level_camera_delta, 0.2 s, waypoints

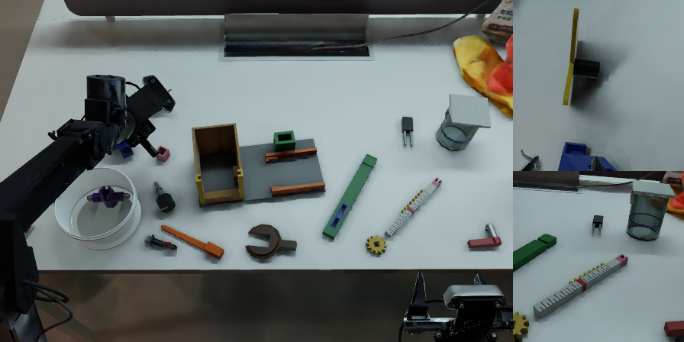R 309 730 230, 3 19 98, 100 -4 -2, 88. L -247 735 573, 4 69 73, 63 55 -55, 23. Camera 852, 0 86 51, 100 0 0

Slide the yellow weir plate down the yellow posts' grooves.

L509506530503506506499
